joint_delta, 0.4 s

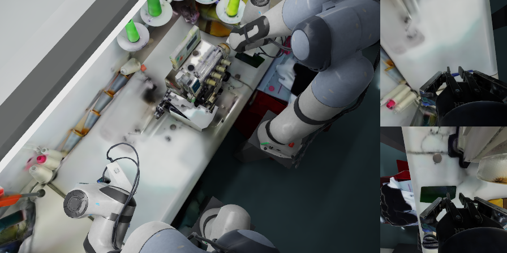R joints -26 10 -11 -147 2 157 47, 356 -523 48, -1 -1 -100, 100 8 -1, 35. L joints 17 -9 -2 -149 -2 142 -55, 418 353 152, 1 -2 -100, -94 33 -2, 32. Camera 217 135 1098, 12 -17 -98, -82 -57 0

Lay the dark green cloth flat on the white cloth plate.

R501504504507512498513499 L504498503504512486506501
